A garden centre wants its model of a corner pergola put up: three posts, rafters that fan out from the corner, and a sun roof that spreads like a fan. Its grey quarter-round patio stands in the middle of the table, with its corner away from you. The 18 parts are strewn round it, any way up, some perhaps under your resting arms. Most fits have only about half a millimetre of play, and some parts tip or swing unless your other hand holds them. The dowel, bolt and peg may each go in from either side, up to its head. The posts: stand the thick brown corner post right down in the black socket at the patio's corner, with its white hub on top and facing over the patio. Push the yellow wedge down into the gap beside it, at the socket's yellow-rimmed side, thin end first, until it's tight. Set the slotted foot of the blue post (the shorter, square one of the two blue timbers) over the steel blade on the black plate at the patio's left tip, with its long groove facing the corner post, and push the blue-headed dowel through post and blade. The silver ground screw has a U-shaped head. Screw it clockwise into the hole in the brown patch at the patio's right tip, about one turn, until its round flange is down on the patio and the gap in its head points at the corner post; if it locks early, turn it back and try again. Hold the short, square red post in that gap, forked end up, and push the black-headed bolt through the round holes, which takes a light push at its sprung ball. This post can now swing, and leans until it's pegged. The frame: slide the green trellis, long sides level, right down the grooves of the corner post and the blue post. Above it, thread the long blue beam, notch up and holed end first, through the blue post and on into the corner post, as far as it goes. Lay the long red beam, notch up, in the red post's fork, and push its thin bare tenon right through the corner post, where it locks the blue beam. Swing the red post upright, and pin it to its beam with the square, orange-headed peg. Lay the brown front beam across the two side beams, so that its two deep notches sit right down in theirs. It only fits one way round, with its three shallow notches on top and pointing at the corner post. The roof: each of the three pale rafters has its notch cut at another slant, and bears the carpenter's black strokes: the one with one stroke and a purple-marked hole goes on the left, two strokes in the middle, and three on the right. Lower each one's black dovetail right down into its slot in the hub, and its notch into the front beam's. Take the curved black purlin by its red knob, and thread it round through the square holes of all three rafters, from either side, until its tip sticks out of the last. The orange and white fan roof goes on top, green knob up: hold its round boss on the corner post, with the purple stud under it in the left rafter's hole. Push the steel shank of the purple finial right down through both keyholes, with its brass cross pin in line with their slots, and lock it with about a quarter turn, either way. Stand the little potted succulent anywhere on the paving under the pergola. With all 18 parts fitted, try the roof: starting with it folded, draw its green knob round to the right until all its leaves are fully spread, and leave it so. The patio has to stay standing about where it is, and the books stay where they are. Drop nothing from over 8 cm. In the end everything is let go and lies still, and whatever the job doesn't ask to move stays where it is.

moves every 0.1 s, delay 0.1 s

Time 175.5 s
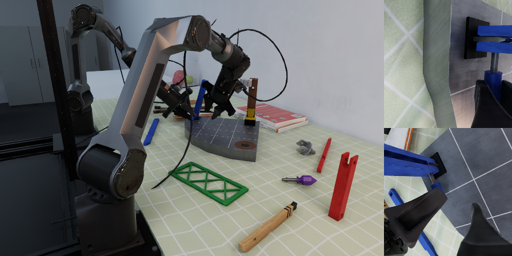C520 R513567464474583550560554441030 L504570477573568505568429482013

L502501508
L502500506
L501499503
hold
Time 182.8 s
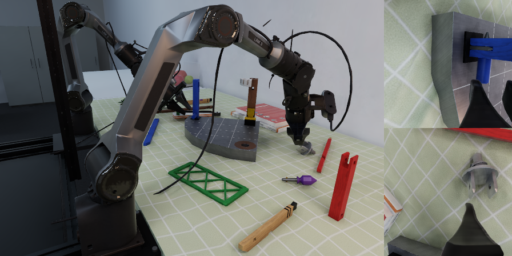C520 R577572424531586540476548415043 L499565480572569506568430481023

R504497501
R504497501
R503497501
R503497500
R504497500
R503497501
R503497501
R504497500
R503497501
R503497501
R504497500
R504497500
R503497500
R503497500
R503497501
R507506505
R509513508
R511515510501500499500
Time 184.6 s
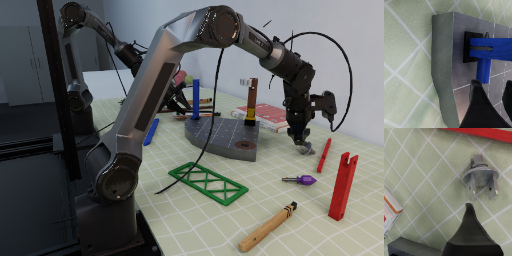C520 R578573425531586540476548415043 L499565480572569506568430481023

R509513511
R508509510
R507506510502500498500
R506505509
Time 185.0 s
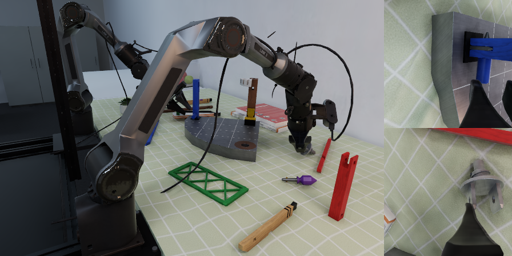C520 R580579426531587540475547415043 L499565480572569506568430481023

R505503508
R505501508
R506501508501499497500
R506502509
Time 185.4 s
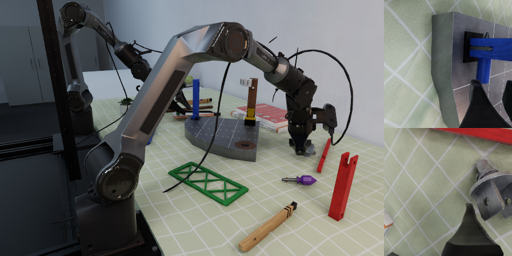C520 R581582427530587540475547416043 L499565480572569506568430481023

R505501508
R503499506
R503497505
R503496505
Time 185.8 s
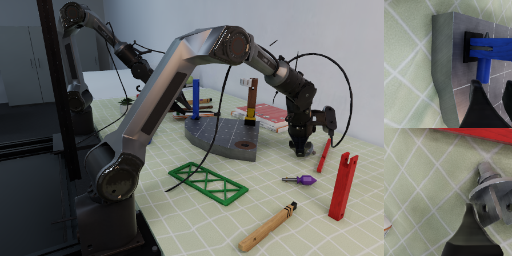C520 R582583428531586540476548416043 L499565480572569506568430481023

R503496505
R502496505
R502496505
R502496505
R502496505
R503496504
R502497503
R502498502
R501499502
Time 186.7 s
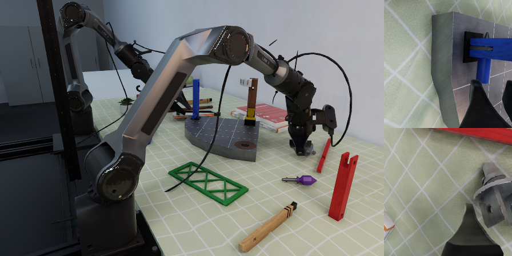C520 R582583429532586540476548416043 L499565480572569506568430481023

R501499502
R501499502
R501499501
hold
R501499501
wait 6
R500499500500500500460
R500500500500500500460
R500500500500500500472
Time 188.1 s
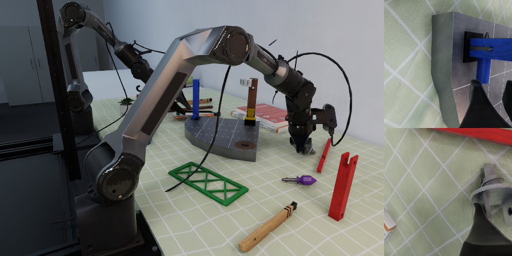C520 R582582429532585541477549416028 L499565480572569506568430481023

R500500500500500501472
R500500500500500500472
hold
hold
